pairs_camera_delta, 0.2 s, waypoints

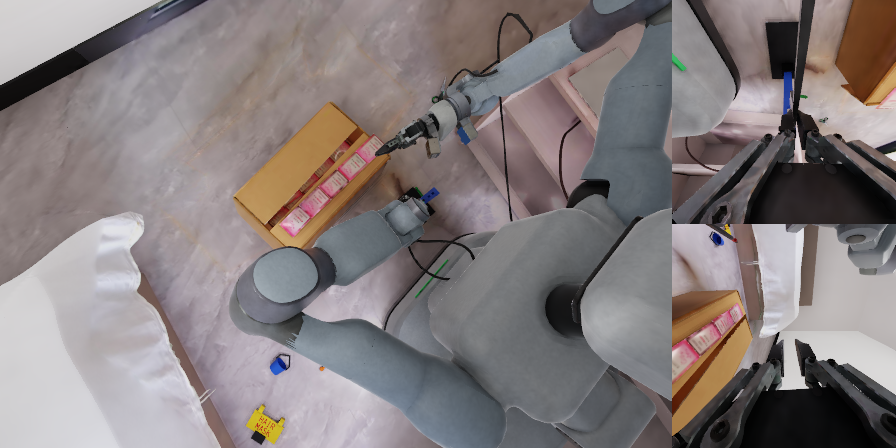R 111 -183 856, -87 49 0, -3 -6 -100, 17. L 240 -53 996, 34 -18 92, -65 -75 10, 6. Camera 1285, 0 -13 -99

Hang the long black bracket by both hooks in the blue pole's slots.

R: position x=+0 y=+0 z=+0 rotation rx=+0.0 ry=+0.0 rz=+0.1 grip=+1 | L: position x=+10 y=-4 z=+7 rotation rx=-0.1 ry=+0.1 rz=-0.1 grip=-6
